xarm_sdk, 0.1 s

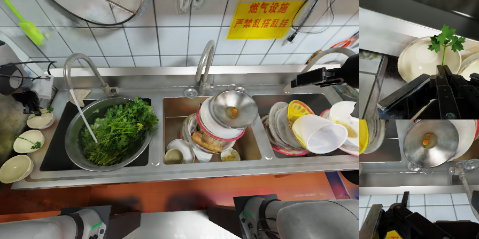R 353 -404 634, 51 2 -86, -1 100 1, 88. L 481 642 332, -14 27 -95, -95 -31 5, 5. Camera 74 -3 937, 50 -6 -87, -6 -100 3
right.set_servo_cartesian([352.9, -404.1, 633.7, 179.1, 30.9, -179.9])
right.set_gripper_position(850)
left.set_servo_cartesian([481.5, 642.0, 332.4, 177.1, 17.5, -72.7])
left.set_gripper_position(47)

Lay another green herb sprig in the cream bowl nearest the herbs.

left.set_servo_cartesian([480.7, 645.2, 327.2, 176.8, 17.7, -72.7])
left.set_gripper_position(41)
